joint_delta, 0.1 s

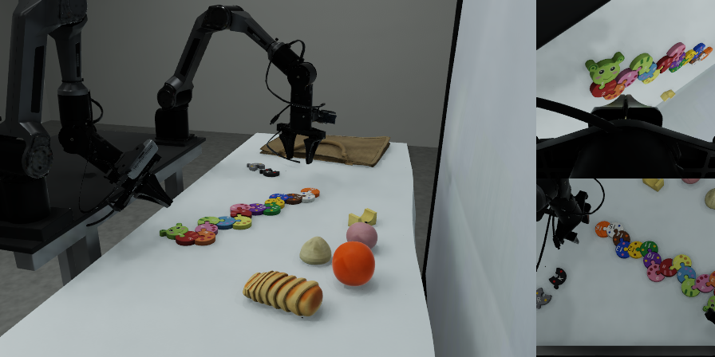R joints 81 109 -12 68 -52 47, 173 -116 79, 73 22 -65, 23 81 54, 0. L joints -9 122 -79 0 53 -76, 388 240 88, -1 0 -100, -92 40 1, 56. Camera 627 -930 459, -25 91 -34, 96 27 0

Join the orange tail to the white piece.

R504483511518494483500 L501488493500516502500
